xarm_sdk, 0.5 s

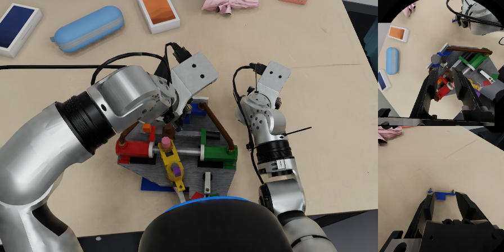R 429 -216 52, 57 -48 -66, -64 -77 1, 41. L 337 3 212, 45 -28 -85, -82 -52 -26, 27. Camera 37 23 696, 46 -5 -89, -11 -99 0
right.set_servo_cartesian([429.2, -216.3, 52.2, 179.2, -48.4, -39.0])
right.set_gripper_position(440)
left.set_servo_cartesian([336.8, 3.1, 212.4, -162.9, -27.5, -65.8])
left.set_gripper_position(291)

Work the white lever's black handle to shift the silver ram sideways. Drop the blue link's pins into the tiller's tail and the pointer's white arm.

right.set_servo_cartesian([428.3, -208.6, 48.0, 179.4, -48.1, -39.2])
right.set_gripper_position(444)
left.set_gripper_position(295)
